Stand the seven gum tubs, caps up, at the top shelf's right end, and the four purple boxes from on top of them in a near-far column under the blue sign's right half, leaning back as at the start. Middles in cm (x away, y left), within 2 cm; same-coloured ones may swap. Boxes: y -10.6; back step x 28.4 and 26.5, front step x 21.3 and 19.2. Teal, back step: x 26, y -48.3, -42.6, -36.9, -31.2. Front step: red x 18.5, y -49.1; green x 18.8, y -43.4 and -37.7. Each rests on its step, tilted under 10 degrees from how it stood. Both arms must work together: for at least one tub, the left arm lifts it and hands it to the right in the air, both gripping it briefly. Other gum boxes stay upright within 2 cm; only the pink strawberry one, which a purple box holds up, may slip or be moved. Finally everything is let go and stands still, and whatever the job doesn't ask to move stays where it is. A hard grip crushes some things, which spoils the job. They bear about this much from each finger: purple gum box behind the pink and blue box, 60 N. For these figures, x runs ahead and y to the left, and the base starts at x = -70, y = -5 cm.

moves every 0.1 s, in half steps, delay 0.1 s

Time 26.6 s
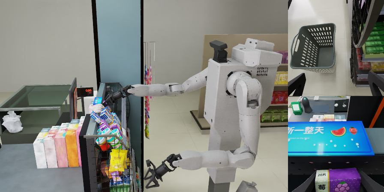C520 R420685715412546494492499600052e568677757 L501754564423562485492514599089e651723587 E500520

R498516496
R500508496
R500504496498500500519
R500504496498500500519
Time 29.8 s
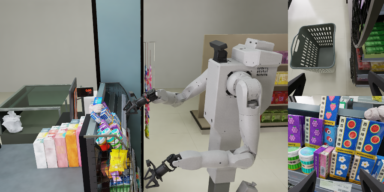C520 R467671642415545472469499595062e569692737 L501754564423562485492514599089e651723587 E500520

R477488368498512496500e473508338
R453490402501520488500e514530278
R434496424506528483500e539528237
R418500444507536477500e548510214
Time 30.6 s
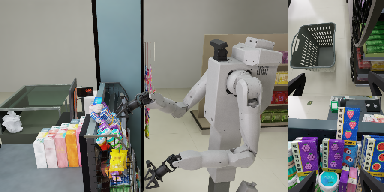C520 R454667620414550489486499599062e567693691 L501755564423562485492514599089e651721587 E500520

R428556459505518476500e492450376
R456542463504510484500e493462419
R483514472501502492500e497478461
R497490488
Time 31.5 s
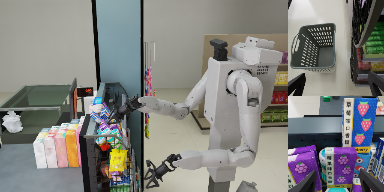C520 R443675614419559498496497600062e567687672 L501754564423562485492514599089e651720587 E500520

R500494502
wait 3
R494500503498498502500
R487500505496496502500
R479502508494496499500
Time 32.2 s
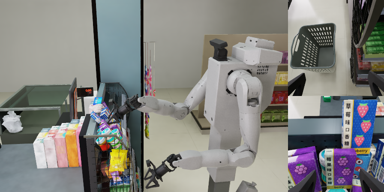C520 R442675614419559497495498600062e566687673 L501754563423562485492514599089e651720587 E500520

R473502505494496499500
R472508501
R470512500e475480521
R474512501e475480521
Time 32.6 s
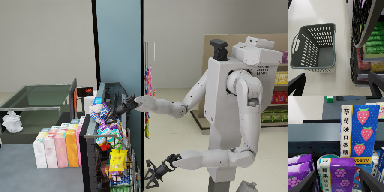C520 R437676615419559493493501600062e564685676 L501754563423562485492514599089e651720587 E500520

R477508503
R485500504500500502480
R496498500500500500480
R500498498500500500490
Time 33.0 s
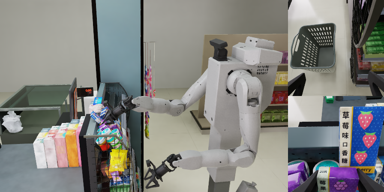C520 R434678615419559493493501600052e560682678 L501754563423562485492514599089e651720587 E500520

R500498496500500500490e493494511
R498488498500500502491e488490515
R496476500
R498458504500498504490
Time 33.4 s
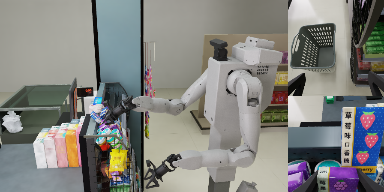C520 R434677615419559493492501600051e559682680 L501754563423562485492514599089e651720587 E500520

R500442504499494506490
R517442510499492510490
R532450520498490514490
R558464521498488516490e520538569
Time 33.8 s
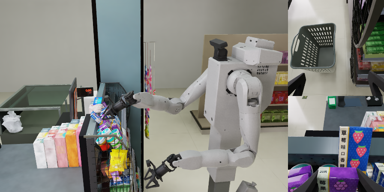C520 R435667616417554489488501599051e559682684 L501754563423562485492514599089e651720587 E500520

R576482523498486514490
R596494524498486516490
R608502523500486516490
R604510522500488514490
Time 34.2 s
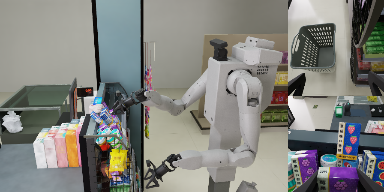C520 R451662620413544480478501598051e565691697 L501754563423562485492514599089e651720587 E500520

R594514519499488510490
R566508536499492506490
R542502551500494504490e535520563
R516500586500496502490
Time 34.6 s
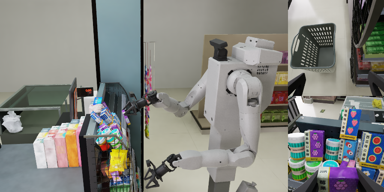C520 R467665625412539473470499595051e574700711 L501754563423562485492514599089e651720587 E500520

R501502613
R494506638502500498490
R492510648e523472644
R494510650504502497490e525462644
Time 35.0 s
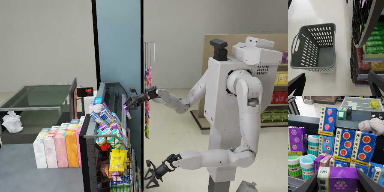C520 R467664647412539472469500595051e579699729 L501754563423562485492514599089e651720587 E500520

R491506658503504494490e527454642
R483500675503512492490e531452631
R478502687505520491490e532450621
R478504683505524491490e532450606
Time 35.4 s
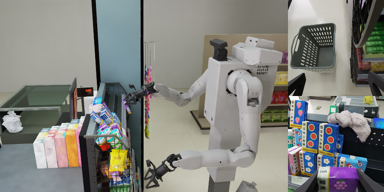C520 R464665673413543475472500596051e583693750 L501754564423562485492514599089e651720587 E500520

R480506669505524491490e528452590
R478508634503520490490
R475510612503516490490
R455510577501510492490e489448543
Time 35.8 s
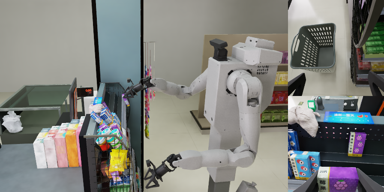C520 R460665704413548489487499599051e586685766 L501754564423562485492514599089e651720587 E500520

R437510559500508496490e471440537
R412496548
R394480542502506504490
R408496513e442458483
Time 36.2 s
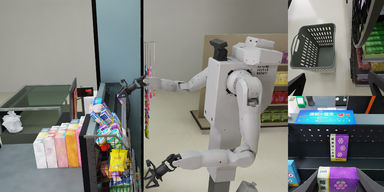C520 R447669716415552494492498600051e582677770 L501754564423562485492514599089e651720587 E500520

R426514495e451464486
R452512496
R470508502
R484502500
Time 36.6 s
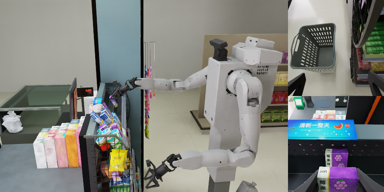C520 R435673716415552493491499600051e574672768 L501754564423562485492514599089e651720587 E500520

R495500493e496488504
R499500490e498490504
R501494494
R500490504
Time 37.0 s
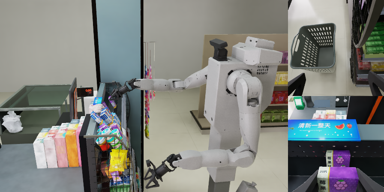C520 R433674715415552493491499600051e573672767 L501754564423562485492514599089e651720587 E500520

R500492504
R500496500
R500496496
R500496498
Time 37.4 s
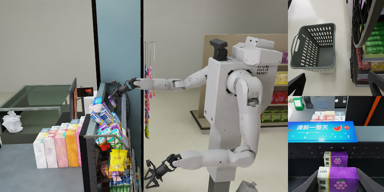C520 R432673716415552493492499600051e573671767 L501754564423562485492514599089e651720587 E500520

hold
hold
hold
R490506499
R482516496
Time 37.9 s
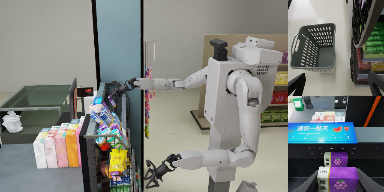C520 R432673716414551493492499600051e572671767 L501754564423562485492514599089e651720587 E500520

R464530494
R453544490498500500490e473492475
R463542488e478492479
R478530495
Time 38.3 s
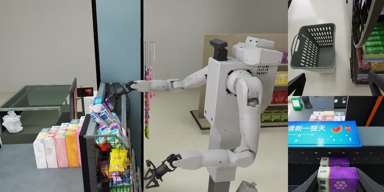C520 R426680716414551494492499600051e570671764 L501754564423562485492514599089e651720587 E500520

R486518502
R490518501
R496514500
R499508494
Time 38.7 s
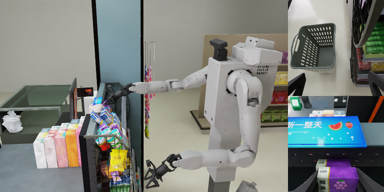C520 R423684716414551494492499600051e569671763 L501754564423562485492514599089e651720587 E500520

R501506494498498498520
R501506494498498498520
R501506494500498498515
R500506496
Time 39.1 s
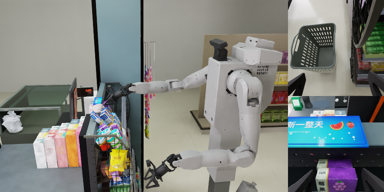C520 R423684716414551493491500600068e569671763 L501754564423562485492514599089e651720587 E500520

R500502496
hold
hold
R507492505
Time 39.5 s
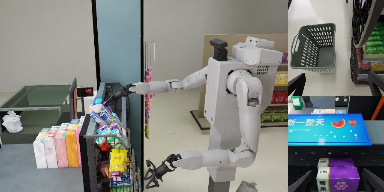C520 R423685716414551493491500600070e569671763 L501754564423562485492514599089e651720587 E500520

R517488512
R538476517
R557466525
R563468514
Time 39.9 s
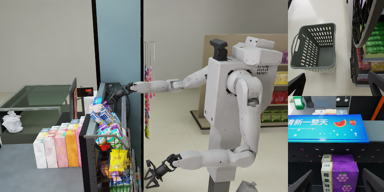C520 R428681716414551492490500600070e571671765 L501754563423562485492514599089e651720587 E500520

R561476499
R565486465500500502500
R570490440
R587492414500498504500e528518505
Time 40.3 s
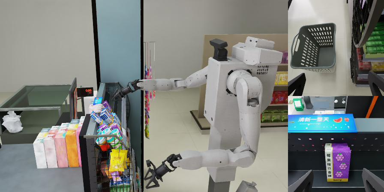C520 R437675716414550494492499600070e577671771 L501754563423562484492514599089e651720587 E500520

R598488403500498504500e526524499
R595478397498490504493
R584476403498484504493
R559464408498476504500
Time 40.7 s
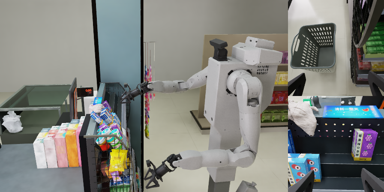C520 R457673696412547490489499599065e581676771 L501754563423562484492514599089e651720587 E500520

R543458410500470502500
R528456403500472502500
R519458395500478504500
R516472369498486504500
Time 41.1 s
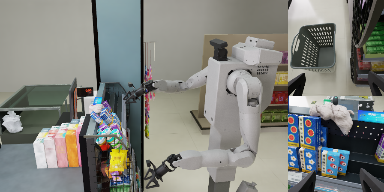C520 R465667679415547475472499596063e579676768 L501754563423562485492514599089e651720587 E500520

R513486357498494502500
R511492344
R510494336496498502500
R508492334e448524365
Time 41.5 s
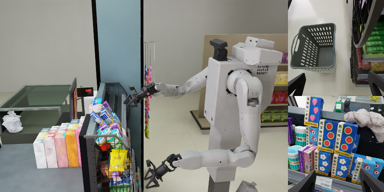C520 R467665654416546471468499595063e570682751 L501754563423562485492514599089e651720587 E500520

R509492324498500504500e451520353
R509490324e460518346
R509490326498502504500e469516339
R498492345496502502500e478510350
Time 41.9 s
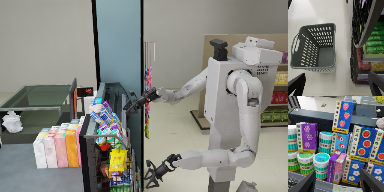C520 R468666629415544472468499595063e563686730 L501754563423562485492514599089e651720587 E500520

R491494358492502499500e482504361
R464494393489502495500e483494385
R440494426487502492500e483484407
R426494465485504490500
